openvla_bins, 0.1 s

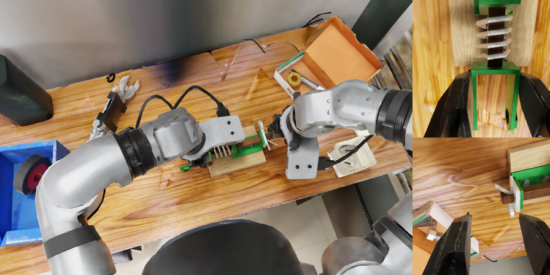R 147 -10 637, -4 14 99, -100 4 -5, 42. L -3 32 672, 23 25 94, 27 91 -31, 38. Camera 698, 0 -31 -95

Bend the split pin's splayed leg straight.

127 130 127 128 128 124 136 129 129 128 127 128 129 0
